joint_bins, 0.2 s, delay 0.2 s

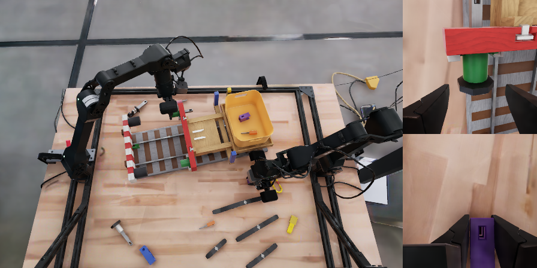R joints 12 78 25 -8 5 -2, -42 -183 18, -1 50 -86, 97 20 10, 18. L joints 37 128 117 -87 12 28, 216 119 126, -24 -5 -97, -95 -18 25, 50. Camera -315 -10 1017, 43 1 -90, -1 -100 -1

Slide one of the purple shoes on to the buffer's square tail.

128 121 133 116 128 128 0 128 128 128 128 128 128 160
